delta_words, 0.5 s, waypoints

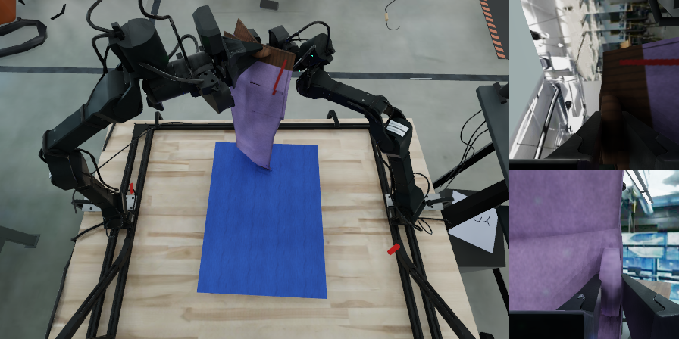R -49 463 490, -84 -32 -43, -45 -1 89, 12. L -4 347 401, 93 -6 35, 3 100 7, 12. Camera 919, -2 90 44, 100 2 0

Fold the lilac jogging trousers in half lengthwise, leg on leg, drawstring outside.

R left 14 down 48 near 60 tipaway 1 ccw 4 close 12 L left 10 down 49 near 58 tipnear 14 ccw 4 tipleft 5 close 12
